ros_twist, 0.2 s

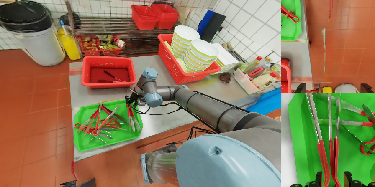R 393 -164 80, -4 24 -97, 17 96 23, 38. L 373 362 435, 47 0 -88, -1 100 -1, 87. Camera 82 0 776, 47 -31 -83, -32 -93 17

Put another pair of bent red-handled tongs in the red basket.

right_twist: {linear: {x: 0.000, y: -0.003, z: 0.058}, angular: {x: 0.00, y: 0.00, z: 0.00}}
right_gripper: {position: 0.038}
left_twist: {linear: {x: 0.000, y: 0.000, z: 0.000}, angular: {x: 0.00, y: 0.00, z: 0.00}}
left_gripper: {position: 0.087}
